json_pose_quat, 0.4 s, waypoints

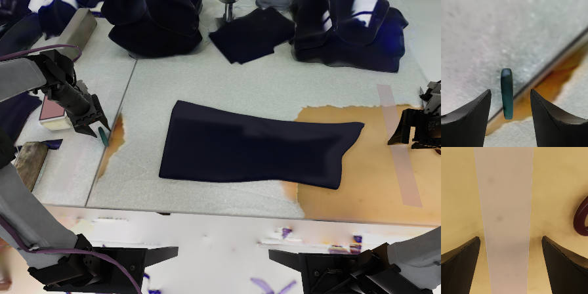R 362 -570 17, 39 -6 -92, -16 -99 -1, 70. L 388 421 23, 10 7 -99, 53 -85 0, 44. Camera 69 1 568, 43 2 -90, 3 -100 -1
{"right": {"position": [0.362, -0.570, 0.017], "rotation": [0.013, 0.976, -0.079, 0.202], "gripper": 0.070}, "left": {"position": [0.388, 0.421, 0.023], "rotation": [0.018, -0.959, -0.278, -0.059], "gripper": 0.044}}

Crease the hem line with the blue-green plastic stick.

{"right": {"position": [0.360, -0.566, 0.025], "rotation": [0.012, 0.976, -0.078, 0.201], "gripper": 0.007}, "left": {"position": [0.380, 0.419, 0.010], "rotation": [0.017, -0.960, -0.278, -0.043]}}
